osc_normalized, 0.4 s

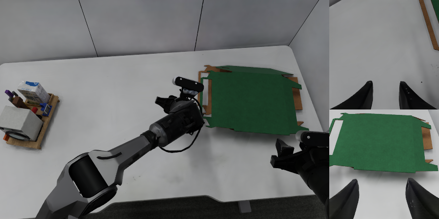R 197 -322 264, 77 -5 -63, -7 -100 0, 49. L 391 -70 121, 58 6 -81, -30 -92 -28, 27. Camera 12 -15 845, 45 -2 -89, -5 -100 0

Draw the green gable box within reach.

[0.000, 0.000, 0.000, 0.000, 0.000, 0.000, -0.01, -0.092, -0.316, -0.007, -0.313, -0.062, 0.162, 0.45]
